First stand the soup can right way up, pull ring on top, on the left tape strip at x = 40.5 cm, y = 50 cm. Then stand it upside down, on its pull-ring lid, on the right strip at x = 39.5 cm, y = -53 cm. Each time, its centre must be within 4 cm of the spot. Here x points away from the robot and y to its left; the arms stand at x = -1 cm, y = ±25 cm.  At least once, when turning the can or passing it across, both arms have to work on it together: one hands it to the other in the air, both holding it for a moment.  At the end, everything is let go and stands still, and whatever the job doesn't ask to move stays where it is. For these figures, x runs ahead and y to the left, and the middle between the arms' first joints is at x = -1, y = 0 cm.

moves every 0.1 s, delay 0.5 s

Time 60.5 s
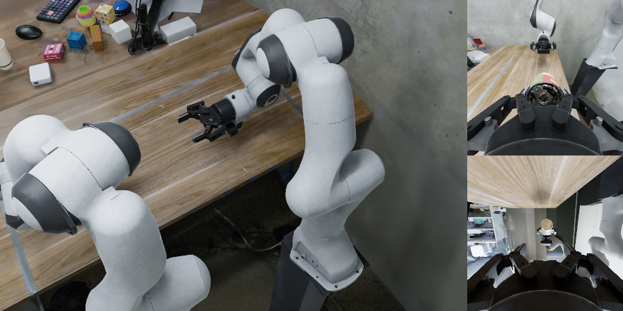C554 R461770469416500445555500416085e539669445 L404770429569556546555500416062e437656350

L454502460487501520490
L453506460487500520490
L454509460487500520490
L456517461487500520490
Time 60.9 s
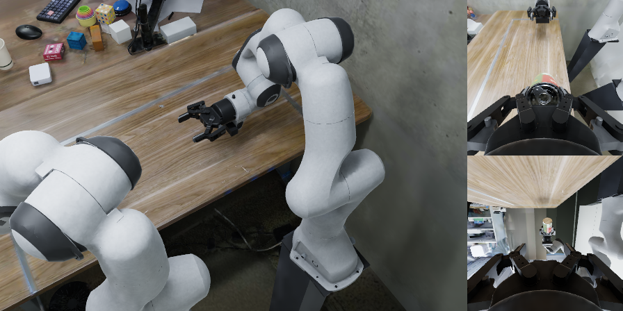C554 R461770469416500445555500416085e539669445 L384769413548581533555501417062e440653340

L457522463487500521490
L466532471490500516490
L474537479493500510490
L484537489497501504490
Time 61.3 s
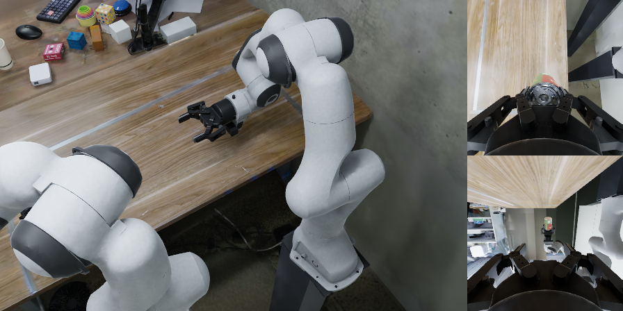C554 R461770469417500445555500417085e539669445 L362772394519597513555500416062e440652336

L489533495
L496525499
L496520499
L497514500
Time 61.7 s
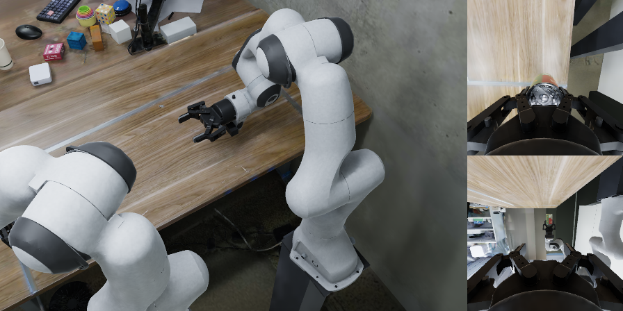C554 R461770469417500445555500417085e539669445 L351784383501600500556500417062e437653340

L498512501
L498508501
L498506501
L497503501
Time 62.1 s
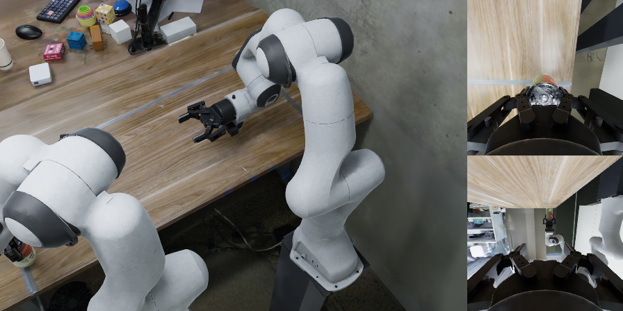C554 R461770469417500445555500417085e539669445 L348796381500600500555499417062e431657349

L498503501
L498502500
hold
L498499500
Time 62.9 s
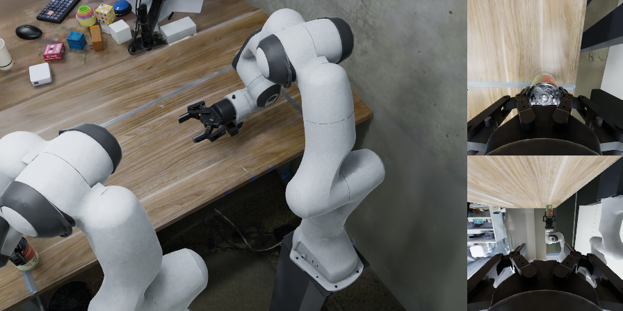C554 R461770469417500445555500417085e539669445 L348801381500600500555500417062e429659353

L500502500
L500504500
L500506500
L500507499
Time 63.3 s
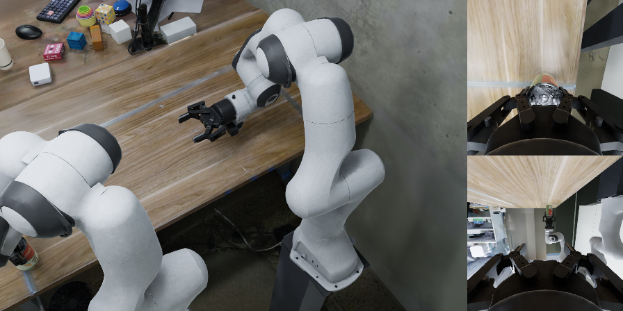C554 R461770469417500445555500417085e539669445 L348800381500600500555500416062e429659353

L500500500
hold
hold
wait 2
L500500500500500500523
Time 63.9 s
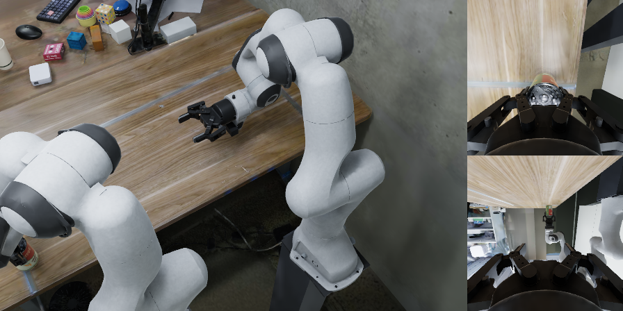C554 R461770469417500445555500417085e539669445 L348801381500600501554500416062e428659353

L500499500500500500523
L500498499500500500523
L500498499500500500516
L501492499500500499507
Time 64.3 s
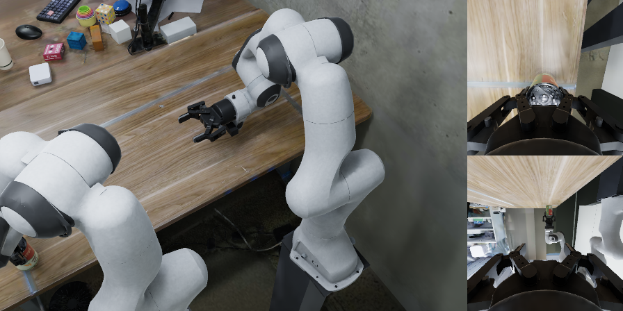C554 R461770469417500445555500417085e539669445 L348801381500600500554500416062e429659353

L502485500
L501473500
L501466499
L501471499
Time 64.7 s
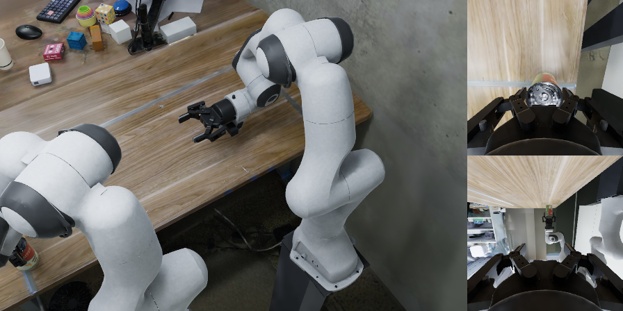C554 R461770469417500445555500417085e539669445 L347800381500600500554500416085e430658351

L501479499
L501493500
hold
hold
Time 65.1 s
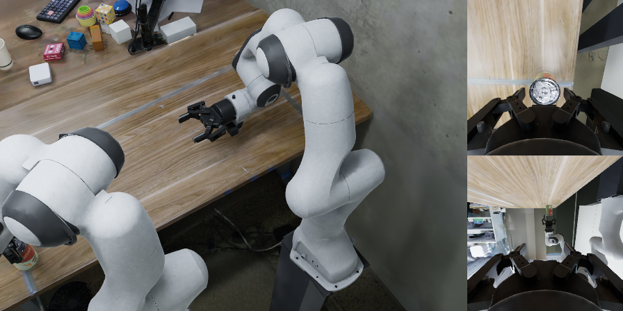C554 R461770469417500445555500417085e539669445 L347788381500600501554501416085e433656346

hold
hold
hold
hold
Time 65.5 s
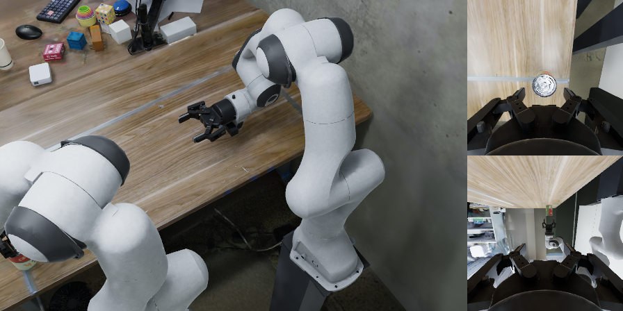C554 R461770469417500445555500417085e539669445 L348785381500600500554500416085e435654343

L500509500
L500517500
L500525501
L500523502
L499518502
L499514501
L499510501
L499508501
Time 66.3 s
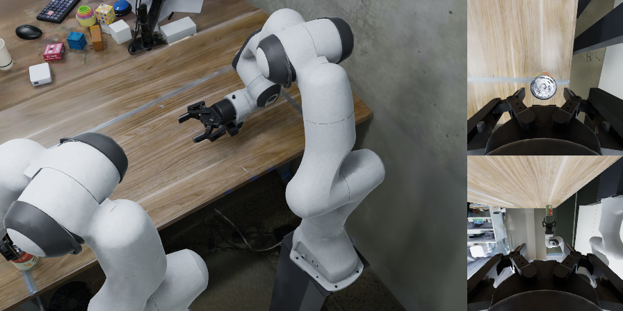C554 R461770469417500445555500417085e539669445 L348791381501600500555499416085e433655345

L499507501
L499507500
L499508501
L499508501
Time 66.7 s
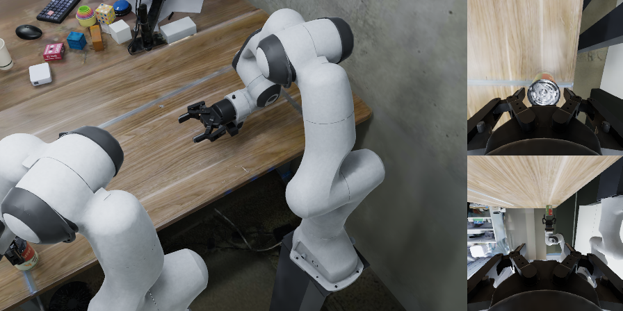C554 R461770469417500445555500417085e539669445 L348797381500600500555500416085e430658351

L499505501
L499503501500500501460
L499501501500500501460
L500502501500500500460
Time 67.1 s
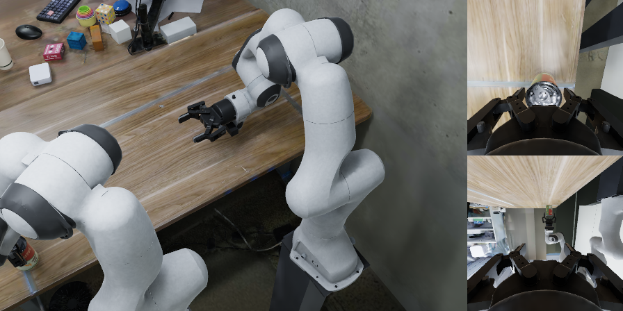C554 R461770469417500445555500417085e539669445 L348800381500600500555500416085e429659353

L501501500500500500460
L500501500500500500460
L500501500500500500460
L501493501500500500460
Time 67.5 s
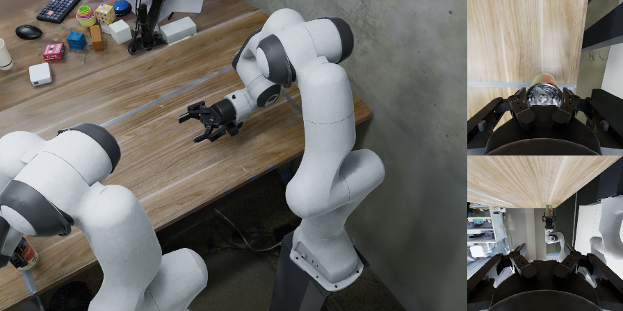C554 R461770469417500445555500417085e539669445 L348801381500600500555500416071e428659354

L502486502
L510472509502500497490
L517464514504500495490
L530463524508500488490
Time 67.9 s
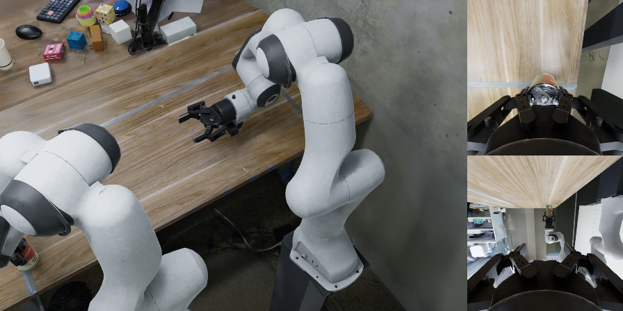C554 R461770469417500445555500417085e539669445 L348802381500600500554500416062e429659353

L539467530511500483490
L545474537513500480490
L543478538513500481490
L545483538513500481490
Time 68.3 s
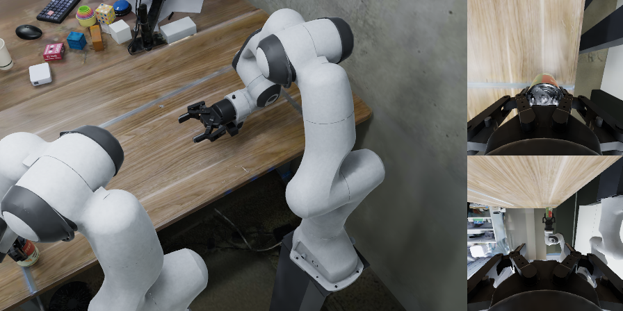C554 R461770469417500445555500417085e539669445 L351793385504600502554500416062e432657349

L545483539514500481490
L545485539513500481490
L546487539513500481490
L546490540513500481490
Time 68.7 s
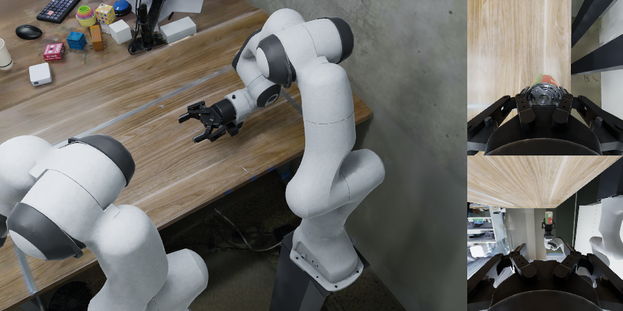C554 R461770469417500445555500417085e539669445 L369782399529594518555499416062e437654342

L546490541513500481490
L546491540513500481490
L545491540514500481490
L546492539514500481490
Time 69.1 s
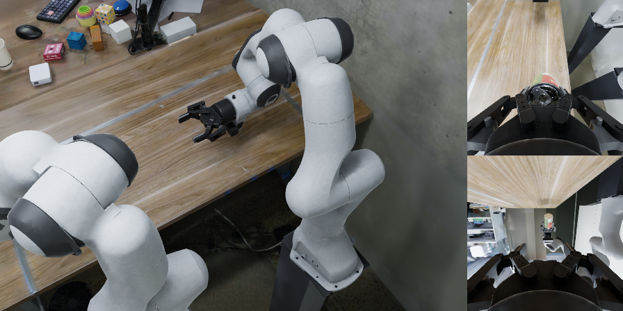C554 R461770469417500445555500417085e539669445 L389777414553577534555499416062e437654345

L546492538513500481490
L546493539513500481490
L547493539513499481490
L541495534512499483490
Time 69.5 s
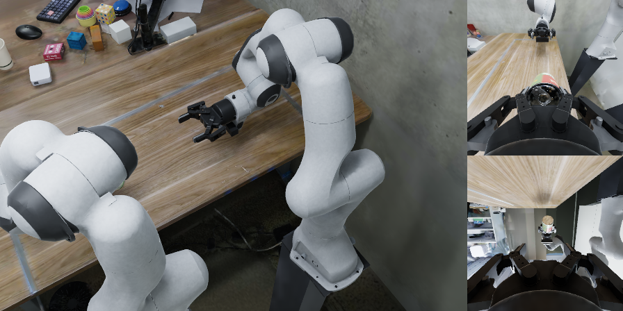C554 R461770469417500445555500417085e539669445 L412774433573548548555499416062e434658354

L537495530511500485490
L527494523508500490490
L522495519505499493490
L513495512503499497490
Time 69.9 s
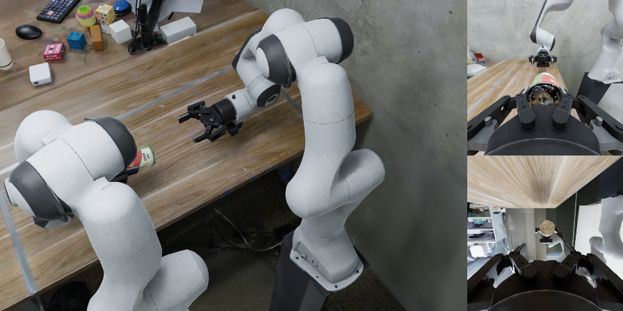C554 R461770469417500445555500417085e539669445 L429772446582521553555499416062e431662363

L509495508502500498490
L502496504
L500496502
L499496501
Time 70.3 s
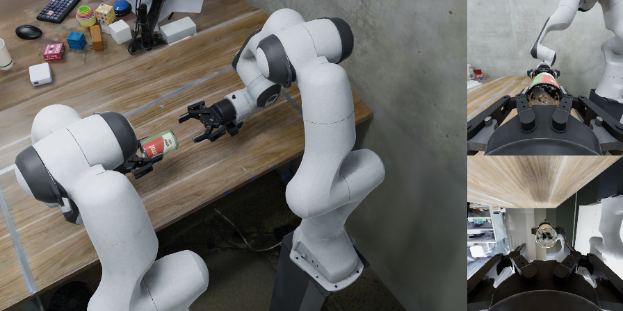C554 R461770469417500445555500417085e539669445 L442772456584502555555499416062e428668372

L499496501
L499496501
L499496501
L500497501
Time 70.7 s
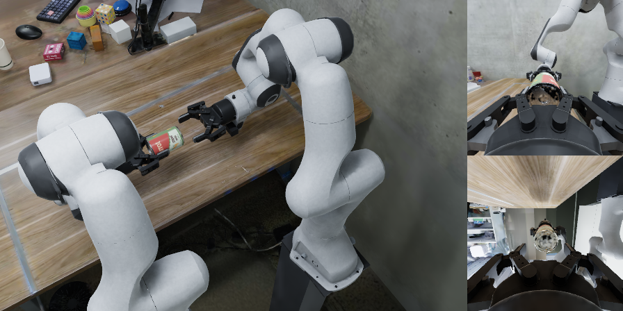C554 R461770469417500445555500417085e539669445 L445772458584501555555499416062e429669373

L500498500
hold
hold
hold
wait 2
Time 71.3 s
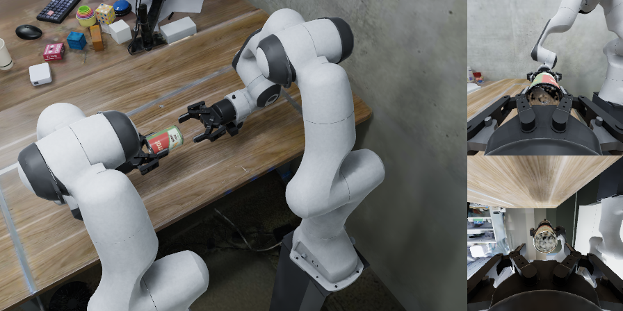C554 R461770469417500445555500417085e538669445 L445771458584500555555500416062e429669373

R494500496
R488501491
R481501487
R481501488
R485499491
R489499494
R492499495
R493500496
R494499496
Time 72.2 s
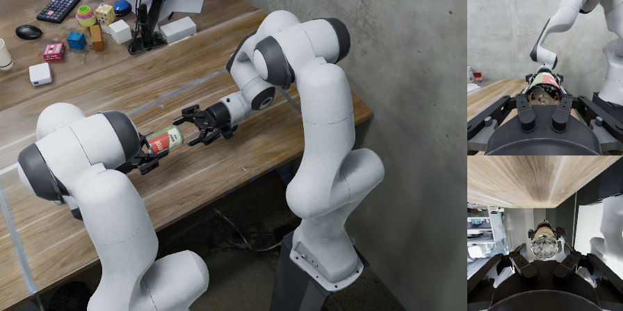C554 R455771464417499444556500417085e537669444 L445771458584500555555500416062e429669373

R494499496
R493499495
R493499496
R495500497501500500460
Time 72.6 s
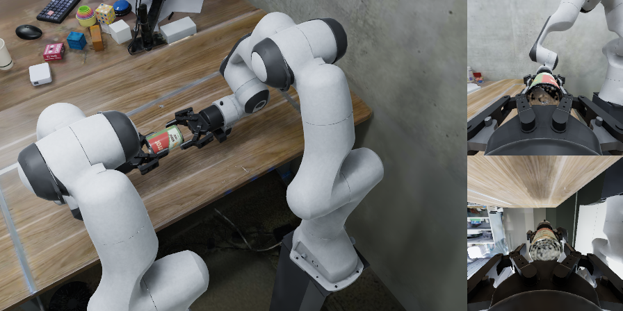C554 R451771462417499444556500417085e535669443 L445771458584500555555500416062e429669373

R497499498501500500460
R499499500500501500460
R499499500500501499460
R500500500500501499460
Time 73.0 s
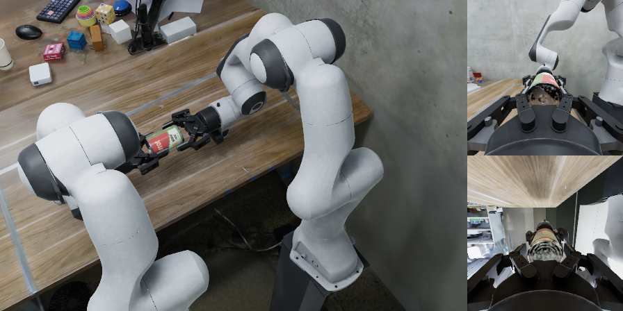C554 R449771460417499444556500417085e535669443 L445771458584500555555500416062e429669373

R500500500500500499460
R500500500500500500460
R500500500500500500460
L500500500500500500523
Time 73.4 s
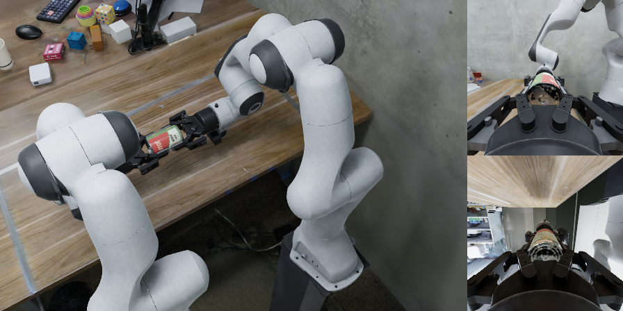C554 R448771460417500445555500417062e534669442 L445771458584500555555500416062e429669373

L499500500500500500523
L499500500500500500523
R500497499 L499502500500500500516
R506497504500500499490 L496503498500500500506
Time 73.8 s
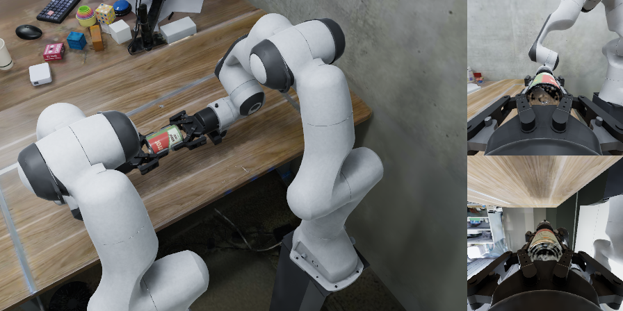C554 R448771460417500445555500417062e534668442 L445771458584500555555500416062e429668373

R512499508501500498490 L493502495
R526498515503500495490 L486500491
R534498519505500493490 L482500488
R545497524508500488490 L480500487
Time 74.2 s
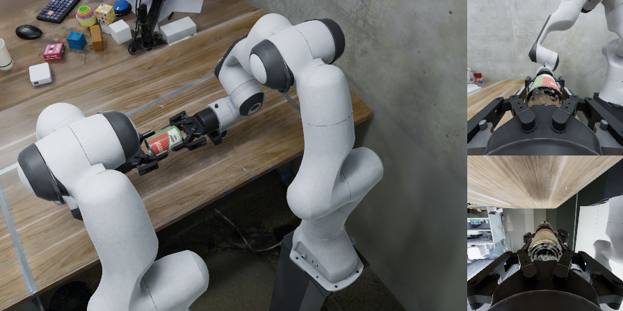C554 R448771460417500445555500417062e535668442 L444770458583500555555500417085e429668373

R550496526510500484490 L480501487
R552495526511499482490 L484501490
R551495524511499482490 L487501492
R551497524511500481490 L493501495
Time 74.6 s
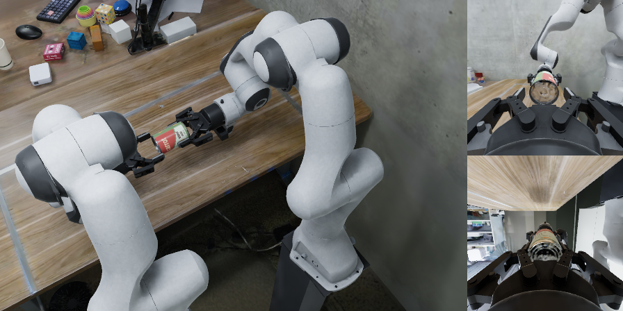C554 R459771467417511446555500416062e540665439 L439771454583500555555500417085e427669372

R552498525511500481490 L495501497
R553497524511500482490 L498501498
R553498525511499482490
R553499525512500482490
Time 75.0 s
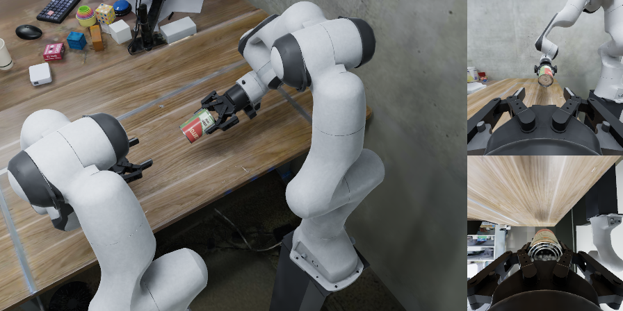C554 R478770478422537449555500417062e548659431 L433771450583500555555500417085e424669371

R552498525511500481490
R553500524511500482490
R553502524511499482490
R554504525512500482490
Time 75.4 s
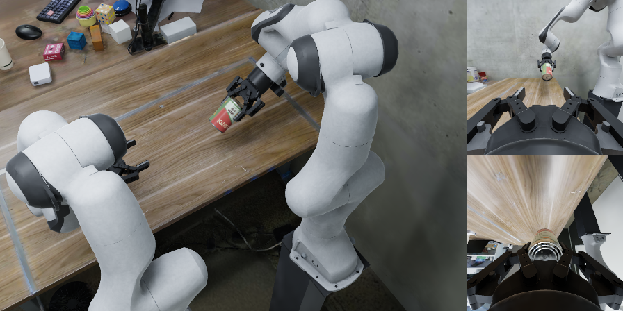C554 R501770489436564458555500416062e555654422 L432771450583500555555500417085e424669371

R553504525512500481490
R552507524512500481490
R553511524511500481490
R551519524512500481490
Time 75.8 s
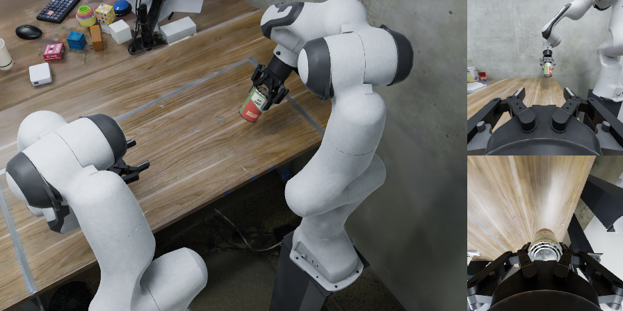C554 R523770500456585471555500416062e559653417 L432771449583500555555500417085e424670371

R550525523512500482490
R538533518508500487490
R529536514504500493490
R516534510502499497490
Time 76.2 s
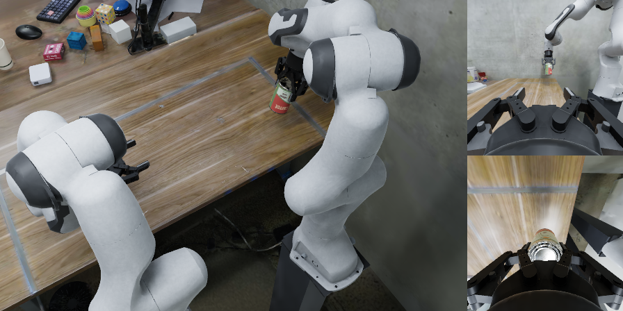C554 R545773511481597488554500416062e561652416 L432771449584500555555500416085e424670371

R508531508
R501525503
R501520503
R501514503
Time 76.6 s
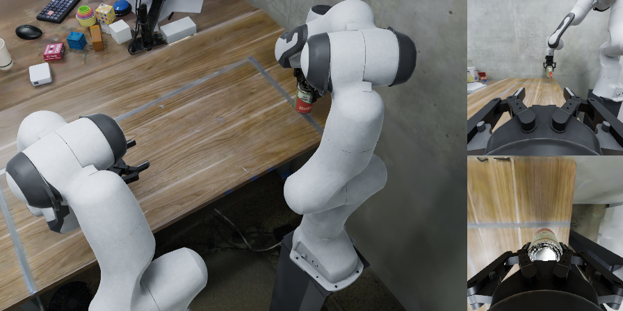C554 R563787519500600499554499416062e559655424 L432771449584499555555500416085e424670371

R500510503
R500507503
R500506502
R500504502
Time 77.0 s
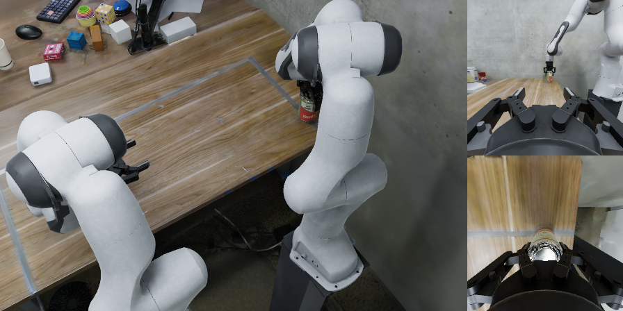C554 R564798520501600500554499416062e557658432 L432771449584499555555500416085e424670371

R500503502
R500502502
hold
hold
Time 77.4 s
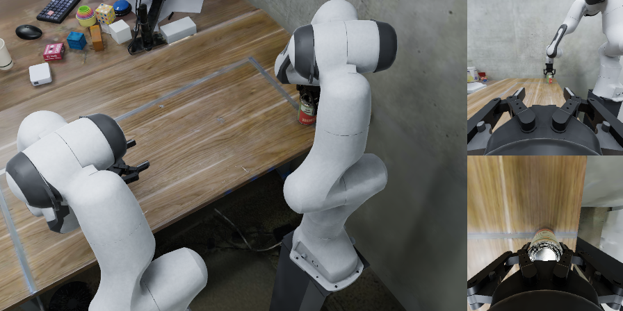C554 R564801520501600500554500416062e556659435 L432771449584499555555500416085e424670371

hold
hold
hold
hold
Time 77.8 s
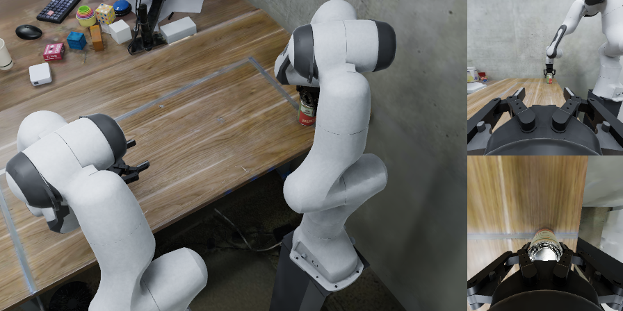C554 R564801520500600500555500416062e556659435 L432771449584499555555500416085e424670371

hold
R500500500500500500523
R500499499500500500523
R500498499500500500523
R499497499500500500517
R499487499499500500509
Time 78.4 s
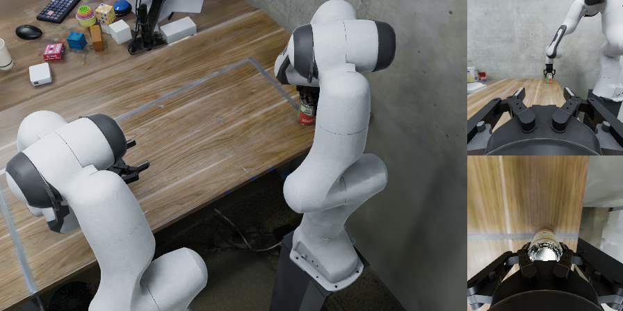C554 R564801520500600500555500416062e556660435 L432771449584499555555500416085e424670371

R499478499
R500462498
R501454497
R500460496
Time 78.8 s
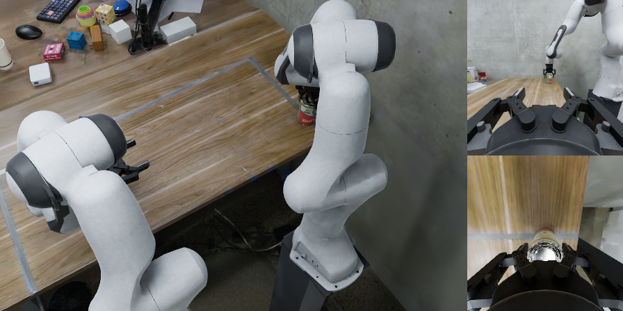C554 R564801520500600500555500416085e556659434 L432771449584499555555500416085e424670371

R500471497
R500489498
R501496498
R501499497
